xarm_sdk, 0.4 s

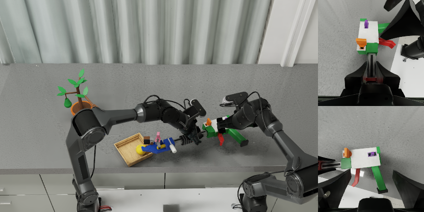R 195 -227 130, 46 12 -88, 23 -97 -1, 99. L 188 -99 100, 22 -57 -79, -93 -37 0, 20. Camera -653 64 1065, 71 -2 -70, -2 -100 0
right.set_servo_cartesian([194.5, -226.7, 130.5, -179.1, -28.3, 13.1])
right.set_gripper_position(840)
left.set_servo_cartesian([188.4, -99.3, 100.2, 179.6, -38.0, -68.2])
left.set_gripper_position(170)

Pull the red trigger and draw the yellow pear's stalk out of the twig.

right.set_servo_cartesian([191.2, -225.4, 130.5, -178.6, -27.7, 12.9])
right.set_gripper_position(850)
left.set_servo_cartesian([191.9, -101.7, 102.3, 181.0, -39.0, -69.0])
left.set_gripper_position(0)
